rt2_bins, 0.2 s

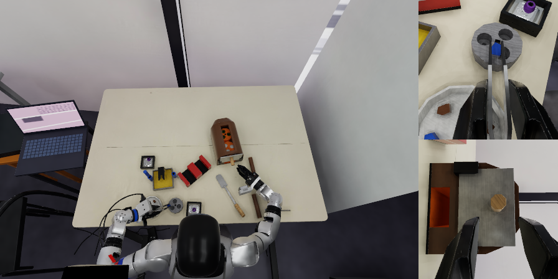R 346 -164 98, 70 72 -1, 1 0 100, 37. L 165 205 53, 29 -74 -60, -91 -41 8, 18. Camera 29 -30 1069, 43 1 -90, 0 -100 0

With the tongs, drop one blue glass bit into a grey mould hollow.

0 128 128 128 128 128 128 139 130 124 127 123 119 112 245
